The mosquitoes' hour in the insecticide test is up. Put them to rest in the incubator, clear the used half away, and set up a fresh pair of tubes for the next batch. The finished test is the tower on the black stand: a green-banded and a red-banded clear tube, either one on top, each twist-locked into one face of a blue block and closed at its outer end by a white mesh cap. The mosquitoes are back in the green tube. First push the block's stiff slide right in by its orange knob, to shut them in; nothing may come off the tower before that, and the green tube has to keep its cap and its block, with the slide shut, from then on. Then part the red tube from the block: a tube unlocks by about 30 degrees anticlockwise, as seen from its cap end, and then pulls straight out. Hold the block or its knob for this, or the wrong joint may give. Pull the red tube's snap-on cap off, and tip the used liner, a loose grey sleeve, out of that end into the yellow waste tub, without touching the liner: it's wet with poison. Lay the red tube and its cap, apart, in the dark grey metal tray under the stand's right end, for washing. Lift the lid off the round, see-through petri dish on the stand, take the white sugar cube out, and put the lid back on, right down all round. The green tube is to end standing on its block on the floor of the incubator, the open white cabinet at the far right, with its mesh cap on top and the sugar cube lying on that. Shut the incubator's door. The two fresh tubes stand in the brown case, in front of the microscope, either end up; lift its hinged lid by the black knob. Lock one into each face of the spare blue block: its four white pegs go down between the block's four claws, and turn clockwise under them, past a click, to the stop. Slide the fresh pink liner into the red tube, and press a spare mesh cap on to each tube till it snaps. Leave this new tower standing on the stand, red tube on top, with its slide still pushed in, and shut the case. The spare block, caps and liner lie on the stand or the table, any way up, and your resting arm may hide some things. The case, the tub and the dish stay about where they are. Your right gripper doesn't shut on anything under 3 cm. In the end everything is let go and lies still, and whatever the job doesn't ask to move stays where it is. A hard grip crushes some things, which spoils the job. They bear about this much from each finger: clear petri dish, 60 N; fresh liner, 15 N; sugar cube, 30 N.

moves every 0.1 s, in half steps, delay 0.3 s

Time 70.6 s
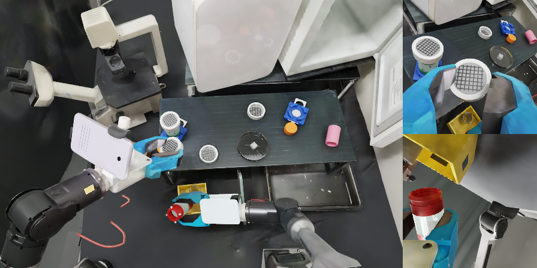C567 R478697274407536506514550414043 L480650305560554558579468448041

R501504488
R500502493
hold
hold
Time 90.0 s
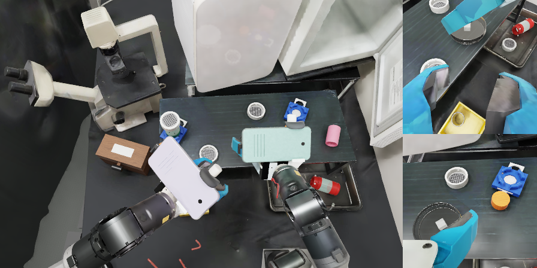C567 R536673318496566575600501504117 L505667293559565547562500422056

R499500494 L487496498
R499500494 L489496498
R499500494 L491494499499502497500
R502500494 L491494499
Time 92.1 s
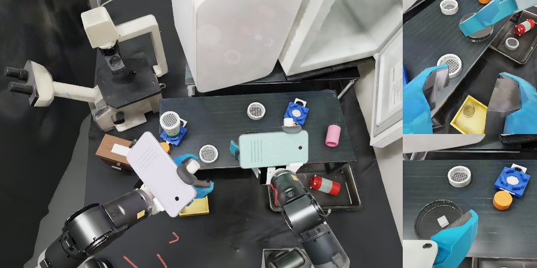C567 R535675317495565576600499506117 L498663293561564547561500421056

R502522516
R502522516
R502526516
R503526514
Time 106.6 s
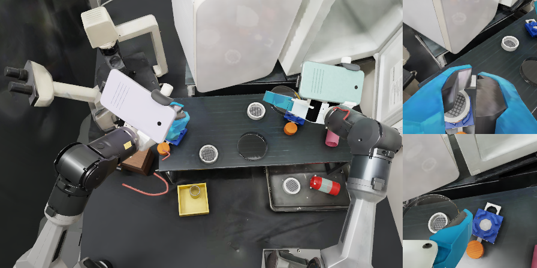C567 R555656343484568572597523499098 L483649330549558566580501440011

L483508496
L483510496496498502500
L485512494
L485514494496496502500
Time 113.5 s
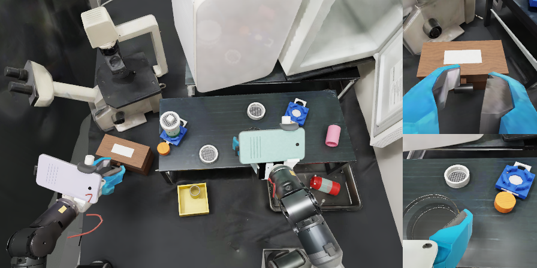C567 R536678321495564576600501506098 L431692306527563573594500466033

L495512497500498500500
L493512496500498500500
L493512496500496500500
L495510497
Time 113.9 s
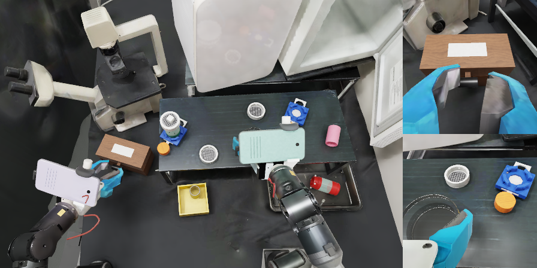C567 R536678321495564576600501506098 L429694306525562574595500467033

L497506501
L497504501
hold
L501504498
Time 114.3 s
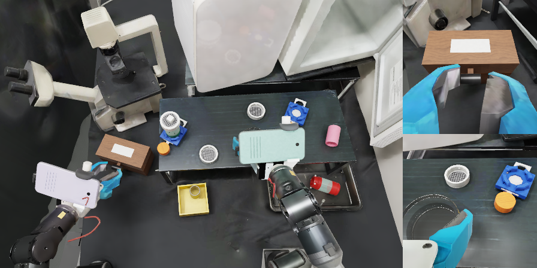C567 R536678321495564576600500506098 L428695305524562575595501469033

L503504499
L503504499
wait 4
R500504500
R500510500
R500516500
R500516500
R500516500
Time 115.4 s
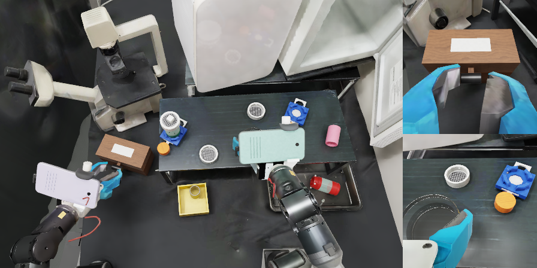C567 R536679321495565576600500506098 L428696305524562575595501469033

R501514503
R502514501
R502514501
R502512501
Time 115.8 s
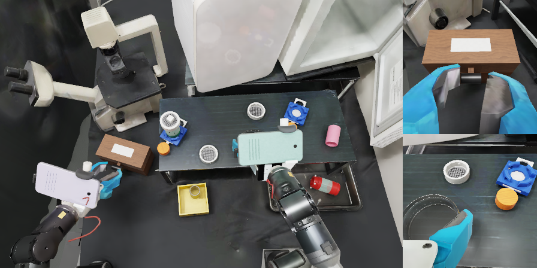C567 R536683321495565576600500506098 L428696305524562575595501469033

R499510502
R500504500
R503506499
R502506497
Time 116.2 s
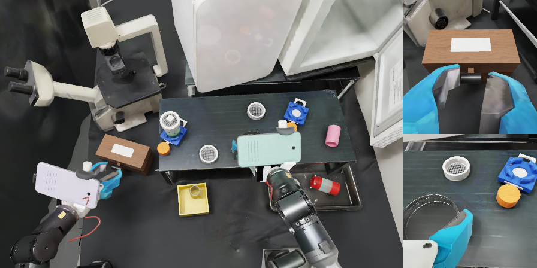C567 R536684321495564577600500507098 L428696305524562575595501469033

R502506497
R502506497
R502506497
R502506497
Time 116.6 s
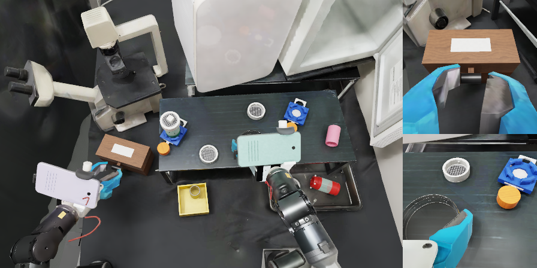C567 R536684321495564577600500506098 L428696305524562575595501469033

R502506497
R502506497
R502506497
R502504497
R502504497
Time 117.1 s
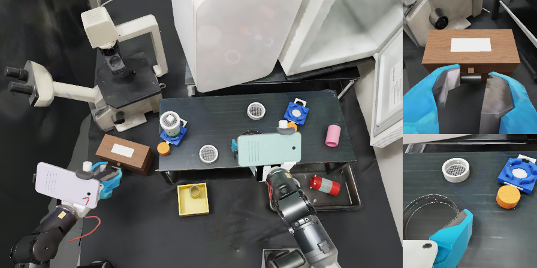C567 R536684321495564577600501506098 L428696305524562575595501469033

R502504497
R502504497498500499520
R502504497498500499520
R501500498498500499511
R497490505
R497490505
R497490505
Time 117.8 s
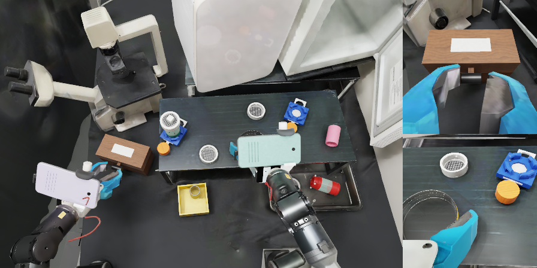C567 R537686320496565576600500506117 L428696305524562575595501469033

R497490505
R496482502
R497474501
R496456495
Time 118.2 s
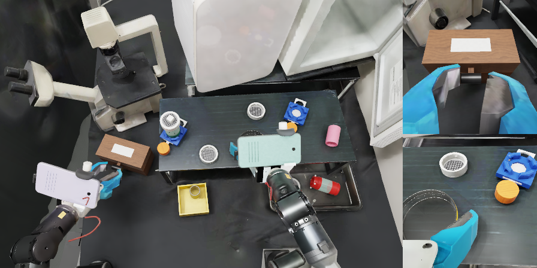C567 R537686320496565576600500506118 L428696305524562575595501469033

R495440489502498501500
R487436491505490506500
R476438493509482511500
R458448498512474515500
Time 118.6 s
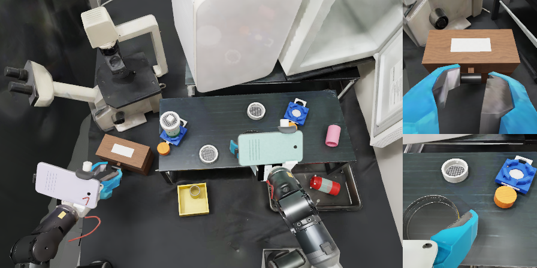C567 R536680320496565576600500506118 L428696305524562575595501469033

R441454501515470520500
R424460509524470521495
R414464512531470521495
R438480509523482516491
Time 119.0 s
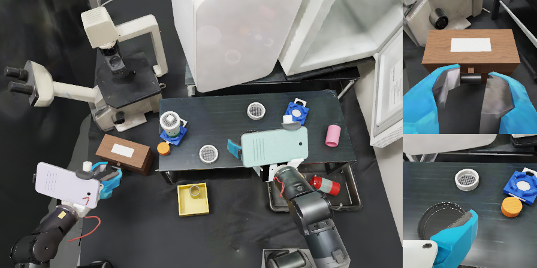C567 R531673319482562576598507518118 L428696305524562575595501469033

R443488512527488514490
R438492516534490514490
R435496514541492514490
R439496512544494513490
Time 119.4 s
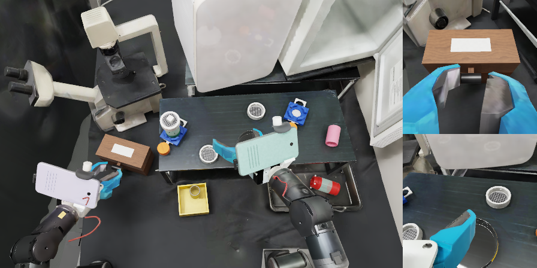C567 R517670321464548580593512535104 L428696305524562575595501469033

R440490503544496513490
R440486496541494514490
R436492491537496510490
R431496487529496510490
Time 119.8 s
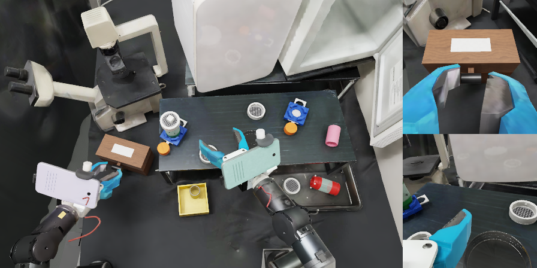C567 R506671321456529585590510543090 L428696305524562575595501469033

R454500493520500506491
R458500501512508501494
R456500504508514498500
R471498507507514497500
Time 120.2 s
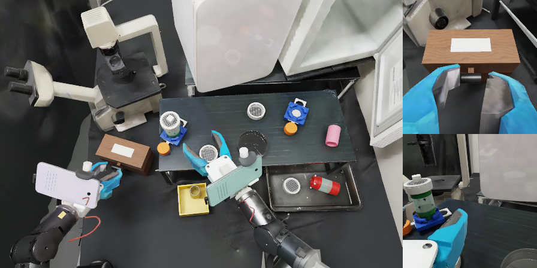C567 R493672318451513586587506549075 L428696305524562575595501469033

R479490510502520497500
R478484507499522497500
R477486506498522496500
R493492507498516496500
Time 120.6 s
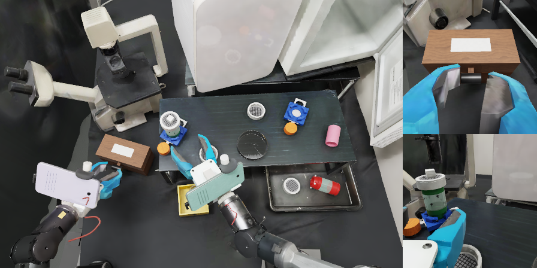C567 R485672317456512589590504544073 L428696305524562575595501469033

R498494506498516496500
R497492505496516495500
R492492504496516495500
R492492504496516495500
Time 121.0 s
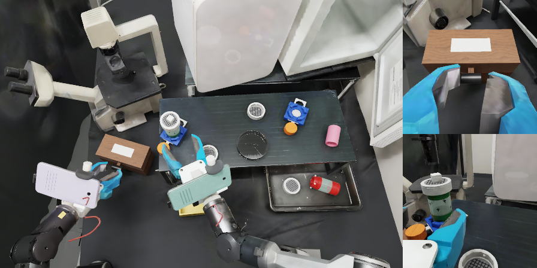C567 R481671318463515592593502537073 L428696305524562575595501469033

R497494505496514495500
R497494508496516495500
R499496509496516495500
R502496508499512497500
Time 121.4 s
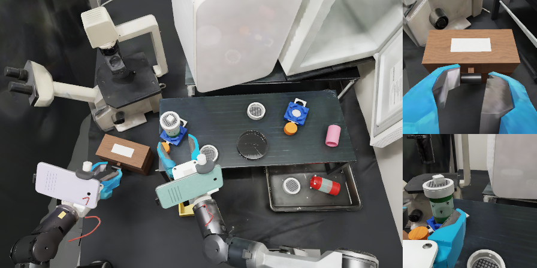C567 R478670317470519593595501530073 L428696305524562575595501469033

R507498507501508498500
R508498506
R507498504
R505496503
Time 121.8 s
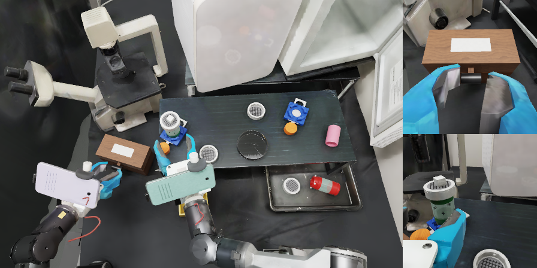C567 R477670318476521595597501525073 L428696305524562575595501469033

R505496503
R505496503
R503498502
hold
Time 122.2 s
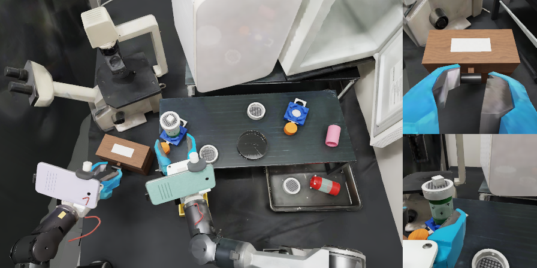C567 R478670318477521595597500524073 L428696305524562575595501469033

hold
hold
R497500508
R494502515
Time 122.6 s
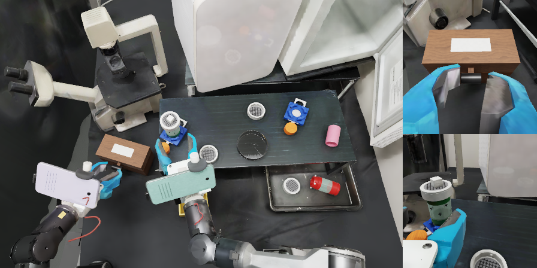C567 R478670319477521595597500523073 L428696305524562575595501469033

R490504525
R488504533
R484506538
R483506536
R486504524
R487504520
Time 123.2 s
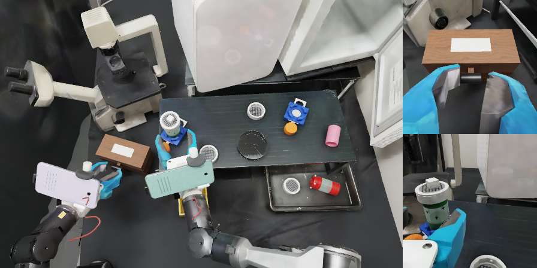C567 R478671324479521595598500522073 L428696305524562575595501469033

R488504518
R488504518
R488502518
R489502517
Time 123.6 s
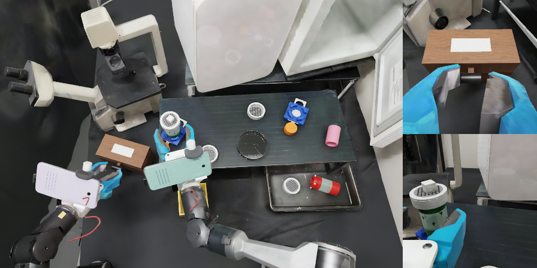C567 R476672328478521595598500522073 L428696305524562575595501469033

R490502518
R492502516
R492502509500498500460
R492500504500498500460
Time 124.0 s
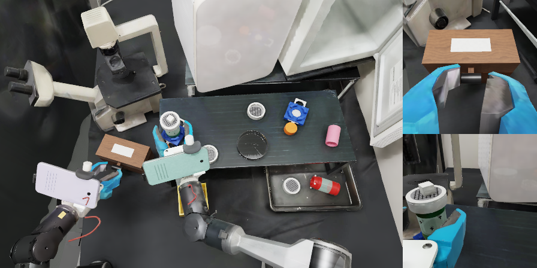C567 R476672331478521595597500522073 L428696305524562575595501469033

R493500503500498500460
R494500501500498500460
R496500502500498500460
R496500502500498500460
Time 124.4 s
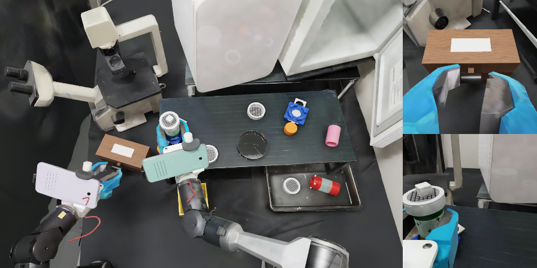C567 R475672332478521595597500522044 L428696305524562575595501469033

hold
hold
hold
hold
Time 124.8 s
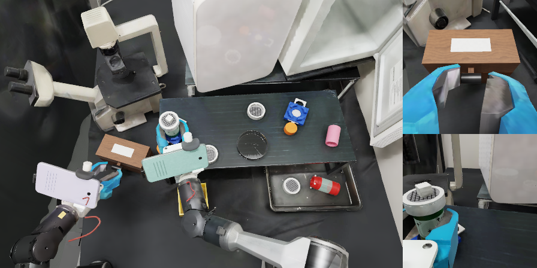C567 R475672332478521595597500523044 L428696305524562575595501469033

hold
R498492499
R498484499
R501470498
R506458499
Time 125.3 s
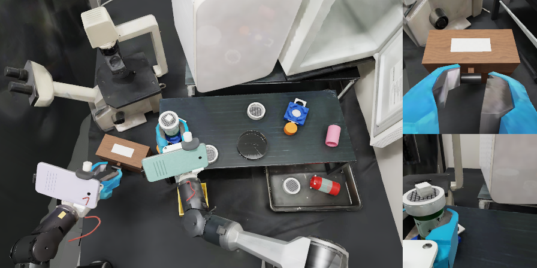C567 R474672332477521595597500523044 L428696305524562575595501469033

R507444500
R510432500
R512434501
R513442499
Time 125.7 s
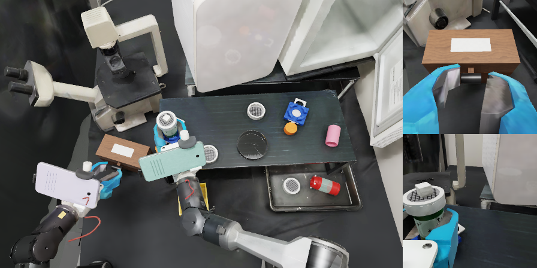C567 R473671332477523594597498524044 L428696305524562575595501469033

R511458498
R510468500
R510472500
R508472498
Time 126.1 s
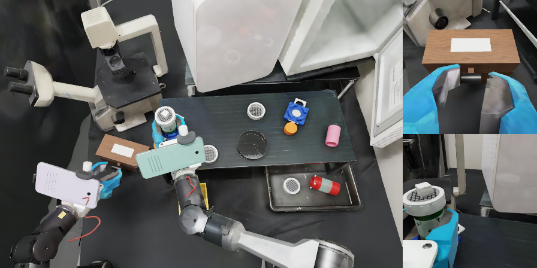C567 R473665332477523595597498524044 L428696305524562575595501469033

R508472498
R508472498
R507476500
R507484500
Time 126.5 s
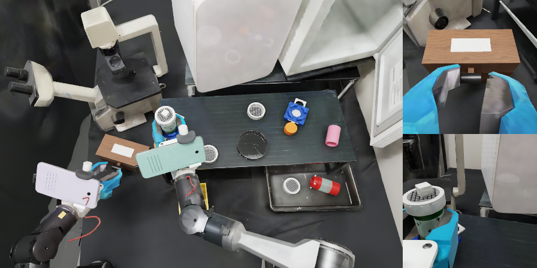C567 R473665332477523595597498524044 L428696305524562575595501469033

R504492501
R504496501
hold
hold
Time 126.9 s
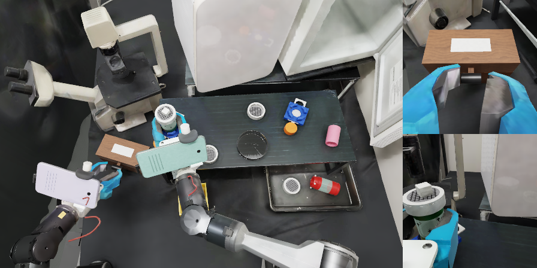C567 R474662332477521595597500524044 L428696305524562575595501469033

hold
hold
hold
R509500501
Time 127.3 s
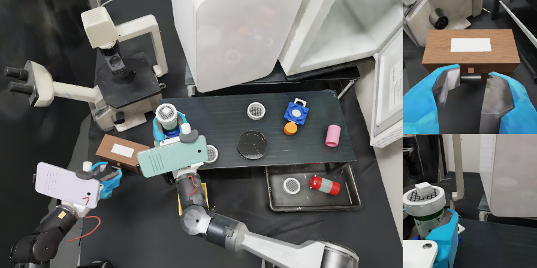C567 R474662332477521595597500523044 L428696305524562575595501469033

R518498505
R544500510500504500490
R566506516498506499490
R579512519498506499490
R581510519499504497490
R569510516499502497490
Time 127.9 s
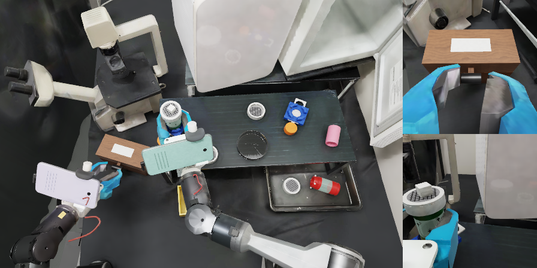C567 R481659333480520596598502520044 L428696305524562575595501469033

R565508515500502500490
R566506516500502500490
R562506515498502499490
R565506515498502499490
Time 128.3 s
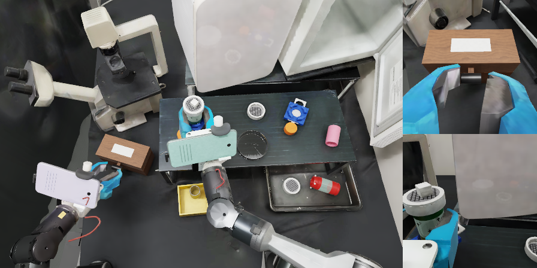C567 R495659337485520597599502515044 L428696305524562575595501469033

R568506517498502499490
R562508515
R564508517497500498490
R564508517496498499490
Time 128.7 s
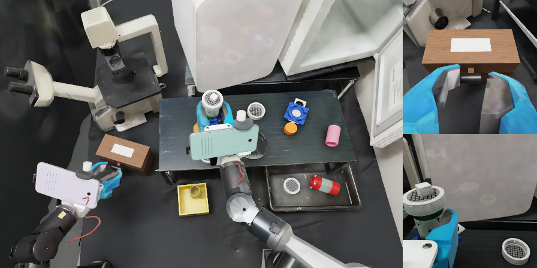C567 R508657340488519597599504511044 L428696305524562575595501469033

R558508515
R559508516494498498490
R561508517494496498490
R555508515494496498490
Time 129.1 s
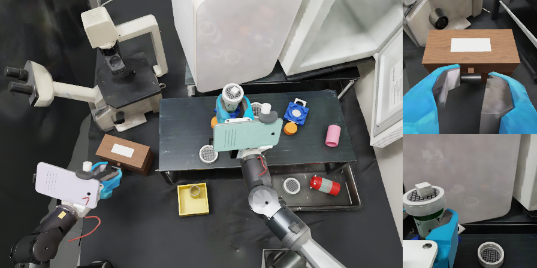C567 R521655344491519598599506508044 L428696305524562575595501469033

R555502515494496501490
R558494515496494499490
R552490516497494501490
R553486514499494502490
